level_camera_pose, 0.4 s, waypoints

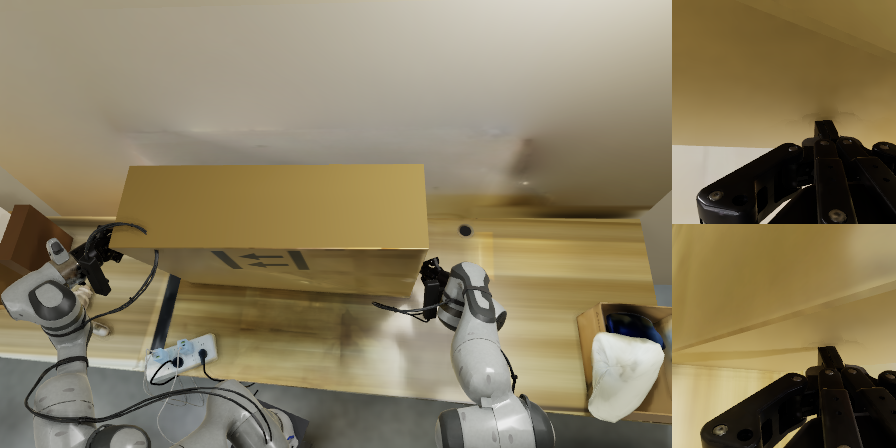R 179 1442 573, -53 50 69, 2 -80 60, 0. L -628 1164 585, 61 31 73, -5 94 -35, 0. Camera 1626, -5 89 45, 100 6 0
R545861393447550569502420560000 L343791396561531573495594465000

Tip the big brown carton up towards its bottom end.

R533860391443549566502420560000 L341791394563531572495593464000
